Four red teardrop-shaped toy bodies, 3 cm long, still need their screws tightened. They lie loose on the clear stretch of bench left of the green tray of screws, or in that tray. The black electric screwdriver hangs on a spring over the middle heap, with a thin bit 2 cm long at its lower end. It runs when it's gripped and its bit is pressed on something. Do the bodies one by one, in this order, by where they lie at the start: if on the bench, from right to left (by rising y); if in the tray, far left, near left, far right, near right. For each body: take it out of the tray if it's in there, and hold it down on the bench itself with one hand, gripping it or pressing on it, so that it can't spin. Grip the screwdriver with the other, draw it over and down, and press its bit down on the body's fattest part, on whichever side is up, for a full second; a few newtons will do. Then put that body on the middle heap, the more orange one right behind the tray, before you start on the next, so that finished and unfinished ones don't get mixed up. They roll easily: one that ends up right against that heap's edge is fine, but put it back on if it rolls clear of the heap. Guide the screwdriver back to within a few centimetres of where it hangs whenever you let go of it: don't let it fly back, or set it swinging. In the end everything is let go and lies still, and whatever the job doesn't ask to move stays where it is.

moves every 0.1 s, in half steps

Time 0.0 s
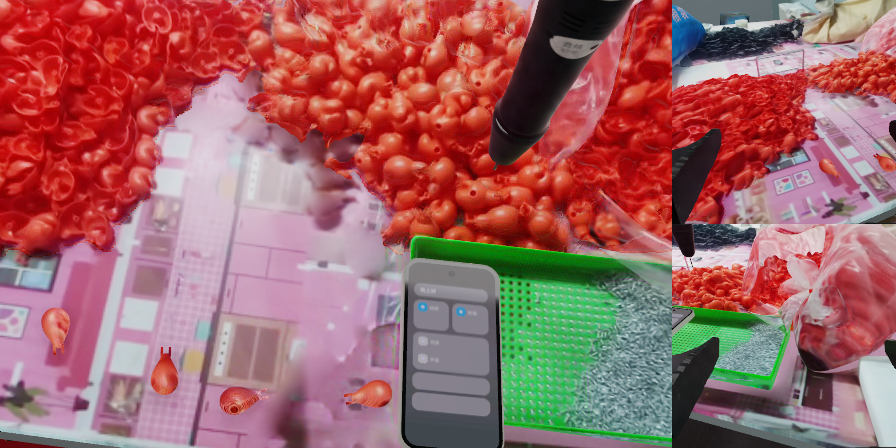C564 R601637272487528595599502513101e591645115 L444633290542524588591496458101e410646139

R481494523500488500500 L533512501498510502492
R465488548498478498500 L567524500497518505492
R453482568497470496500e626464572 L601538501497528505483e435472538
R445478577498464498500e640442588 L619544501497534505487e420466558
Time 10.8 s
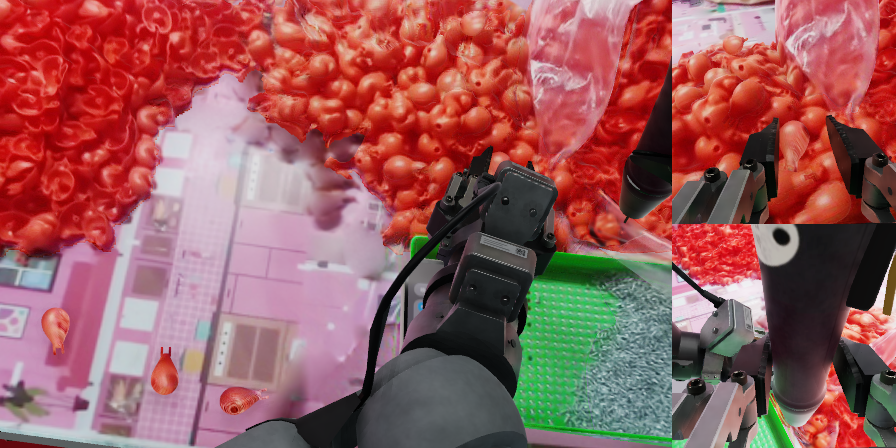C564 R565628328426547548554499584037e635606203 L554666343529542586595499468030e451650238

R476502485499500504490 L497448482
R458506474497500507490 L481444466e464486513
R446506465495500507490 L463454453e439486511
R437510459493498507490 L438476434502504502506
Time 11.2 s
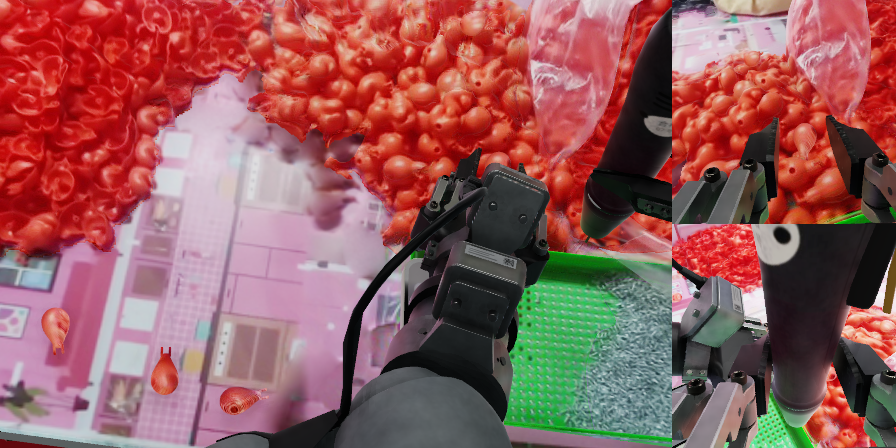C564 R557628324425545548555503583038e635608200 L548656336529542586595499468031e443648238

R433508457493498509490 L425494416502506500506
R430510454493498509490 L412510408500504500508
R430512454493498509490 L416506407500504500505e384490456
R432510453495498509490 L416504409500504500507e382476457
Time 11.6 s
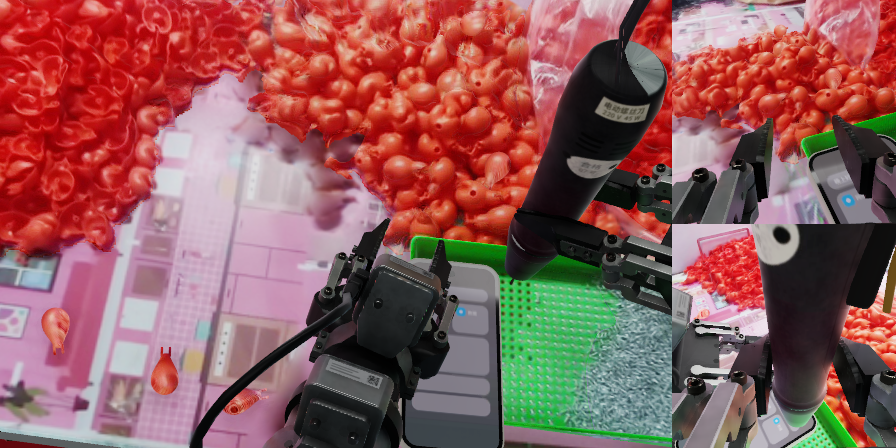C564 R544630316422541547555510583038e636610196 L529656319531541586594499466039e422649229

R432510453495498509490e504502487 L416504409502506500505
R433508455493498507490e503500492 L416508407500506500507
R433510455493498507490 L416508407500504500505
R433510455495496509490 L423516414500502500506
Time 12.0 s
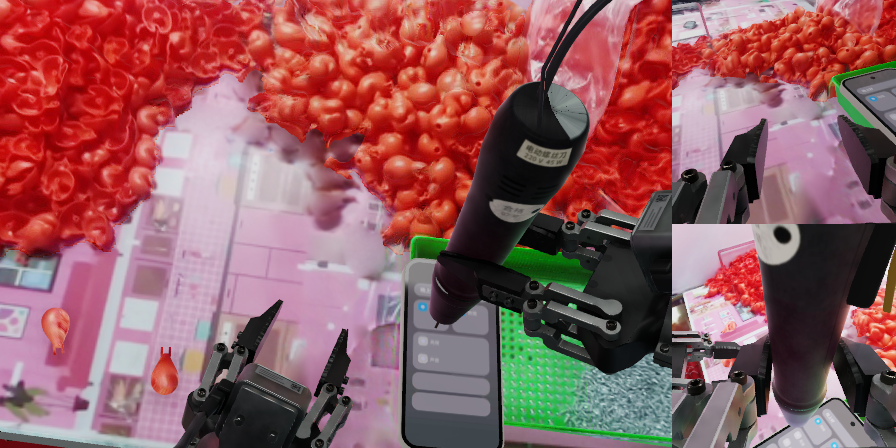C564 R533630309420539546555516582038e636611194 L513657304533540585593499464045e401643218

R435510455495496509490 L430528421
R444506462495496507490 L447544439498504500500
R453504469497496505490e500496502 L461554453
R473504480e503492504 L476540475
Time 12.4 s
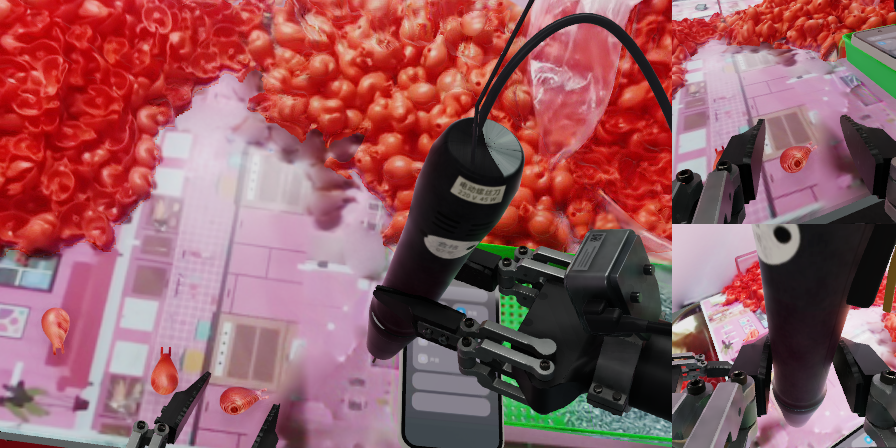C564 R523631303418536545554521582038e636613194 L502664292535540585593499463049e387634206

R486504488 L492520489
R493502493 L500504498
R493502493
R493502493
R493502493
R495502493
R495502495
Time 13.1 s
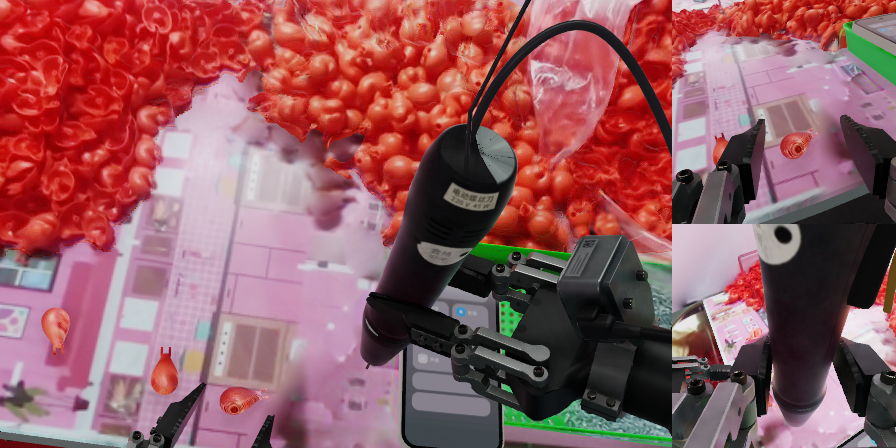C564 R522632302418536544553521582038e636612194 L501665291535540585593499463049e386634205

R495500497
hold
hold
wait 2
R474506500499502504490 L503522510
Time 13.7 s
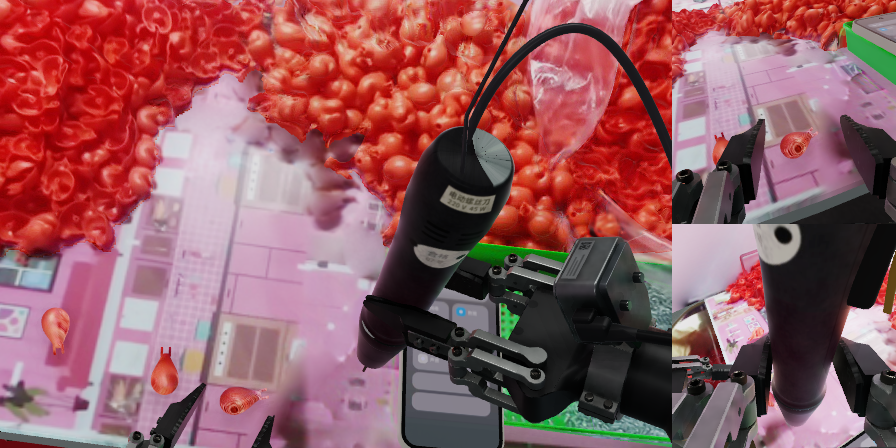C564 R521632302418536544553521582038e635613195 L501666291535540585593499462049e387634205

R449512499499502508490 L509544519
R431520500499500510490 L507550519
R427524501499500510490 L504542514
R443530498499502506490 L503522506500498500460
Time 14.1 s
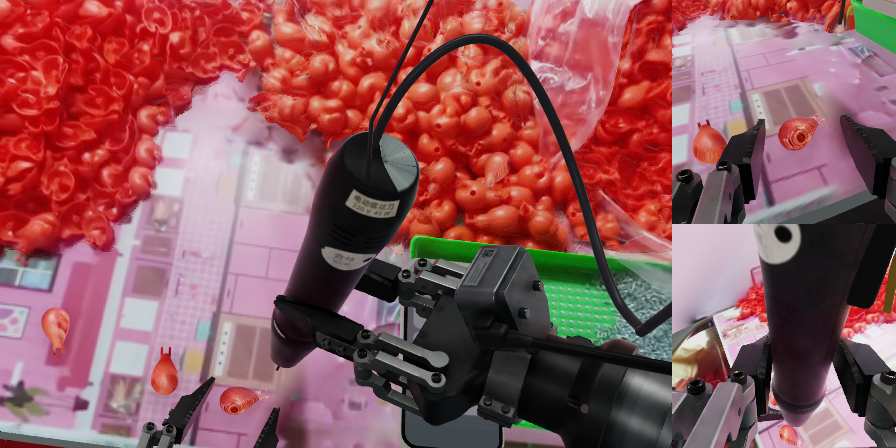C564 R507635302415530544551524582038e631620199 L502674294534540585593499463044e389637206

R465534497499502504490 L502508502500500500460
R483536496 L502500500500500500461
R494538499 L500498502500500500477
R500534500e500500500 L500500502500500500477
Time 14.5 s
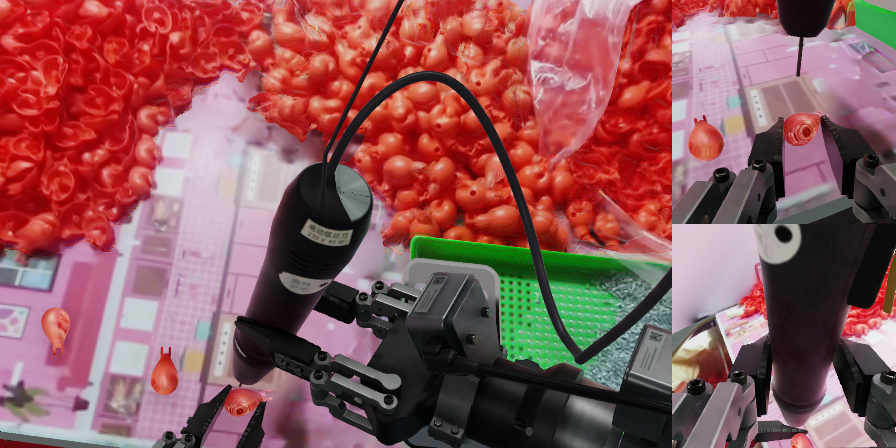C564 R503640301415528544551525582038e629623200 L503675294534540585593499463024e389637206

R500528502 L500502500500500500477
R505518503
R507510505
R507508505
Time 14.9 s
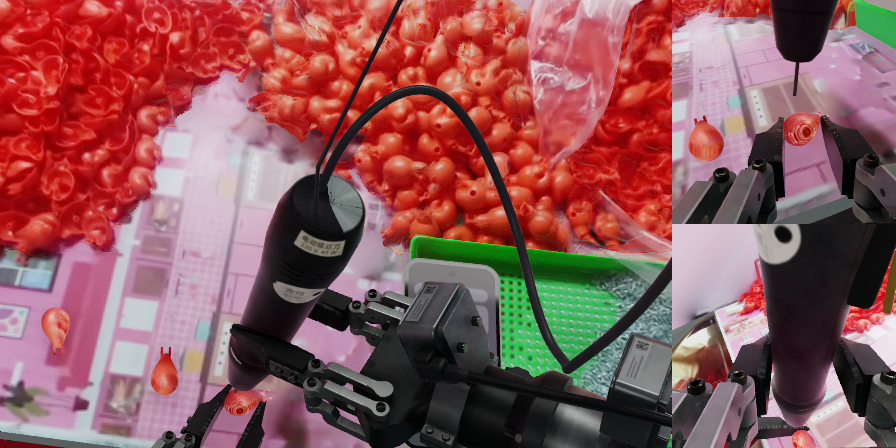C564 R502642300415528544551525582038e629623200 L502675294534540585593499463024e389637206

R507508505
R507508505
R505506503
R505504503
R502502502
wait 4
R502510498
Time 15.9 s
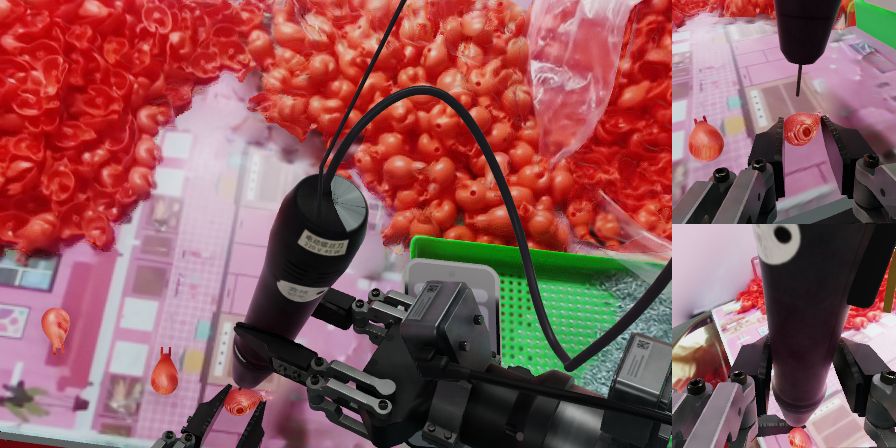C564 R503643301415529545552525582038e629623200 L502675294534540585593499463024e389637206

R502522498
R500524498
R497520496
R495516497
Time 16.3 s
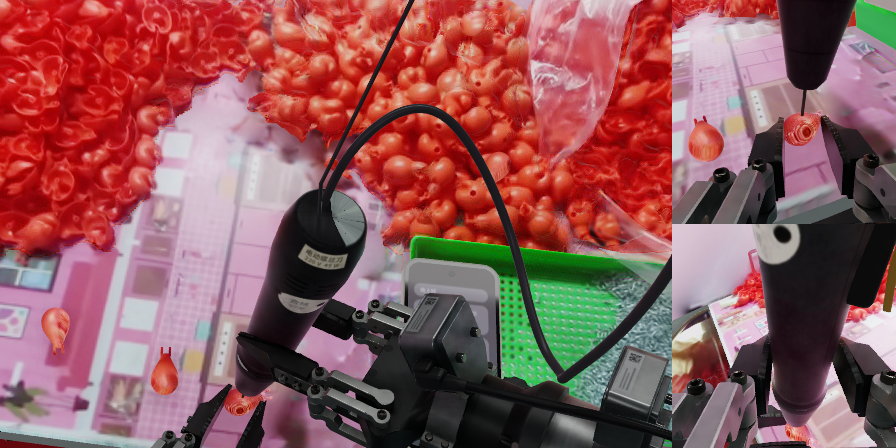C564 R503647301416529545552525582038e629624199 L502675294534540585593499463024e389637206

R495516497
R496510499
R497510496
R497510496
R497510496
R497510496
R497510496
R497510496
R497510496
R497510496
R497510496
R497510496
R497510496
R497510496
R497510496
R499510496
R511476504499498496490
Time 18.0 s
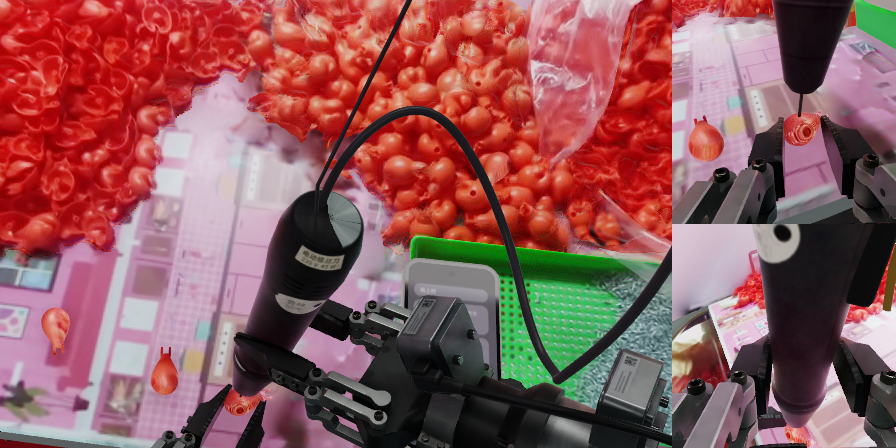C564 R503647301415529545552525582038e629623199 L502675295534540585593499463024e389637206

R522444515
R547412531505500495490 L507470507
R561396542507500495490 L514438516
R591426555511500490490 L525408531
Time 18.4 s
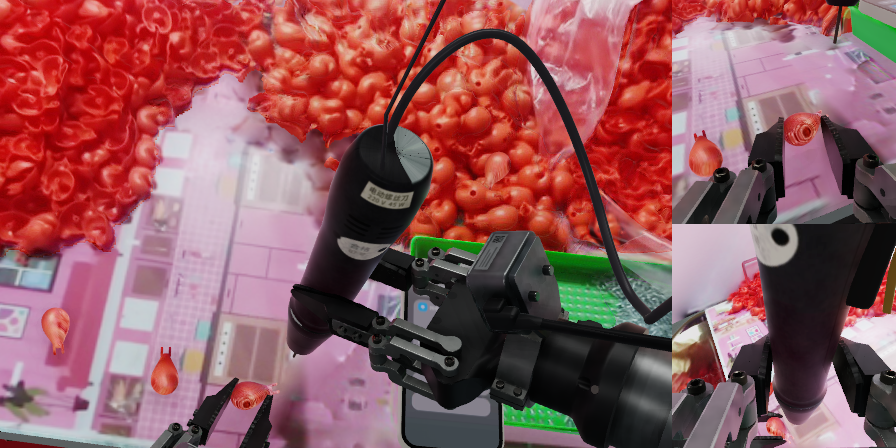C564 R513634306416533544552522583038e632617200 L504670296534543584593500463024e392638209

R613454564512500486490 L530394542
R630478572512502482490 L548416562504494497490e568542553
R630478574512502484490 L562440580504490497490e596552565
R630480574512502484490 L575470594504490497490
